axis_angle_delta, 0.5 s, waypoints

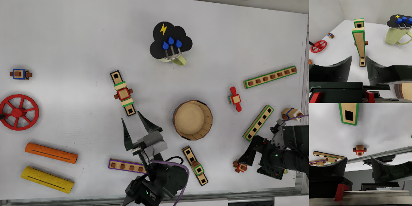R 210 -257 71, -20 8 -98, -43 -90 2, 82. L 372 175 115, 89 43 -16, 42 -90 -12, 46. Camera 449 208 702, -5 -17 -98, 4 -99 16

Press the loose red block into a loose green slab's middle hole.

right position: -0.7 0.4 -1.0; rotation: 0.65 0.76 0.00 2.5; gripper: 8.2
left position: 0.3 -0.5 1.9; rotation: -0.63 -0.77 0.12 5.3; gripper: 4.7
